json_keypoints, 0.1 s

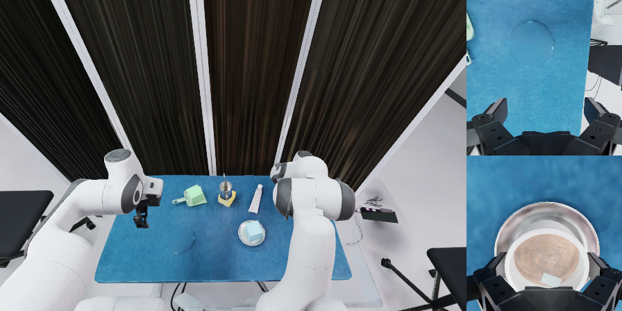R 605 -402 45, 1 -1 -100, -45 -89 0, 85. L 330 257 311, 0 -1 -100, -100 -4 0, 85. Camera -112 -38 1089, 70 -3 -71, -2 -100 3
{"right": {"points": [603.7, -400.8, 164.5, 628.9, -354.7, 44.5, 581.8, -448.5, 44.5]}, "left": {"points": [330.0, 258.9, 431.3, 277.3, 255.5, 311.5, 382.2, 259.2, 311.2]}}

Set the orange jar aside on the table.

{"right": {"points": [606.8, -401.1, 160.8, 629.7, -353.8, 40.8, 583.2, -447.9, 40.7]}}
